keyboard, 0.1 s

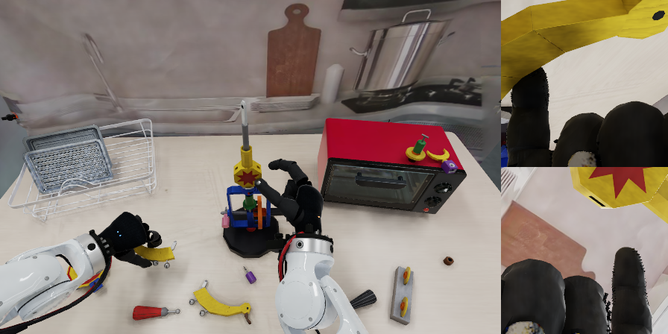R 19 414 369, -81 -32 50, -52 -2 -86, 35, tips -12 -132 195, -3 -180 191, -4 -127 90, 6 -125 86, 10 -127 69. L -259 616 316, 15 99 2, 41 -8 91, 29, tips -36 131 191, -11 154 171, -11 134 94, -1 132 80, 10 126 67. Camera 697, -2 72 69, 100 3 0

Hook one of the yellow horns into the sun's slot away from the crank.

R> a1 r1 s2 q1 j1 z6 thumb -1 1 0 index -1 -2 1 L> d5 r8 w4 i3 e2 j2 x29
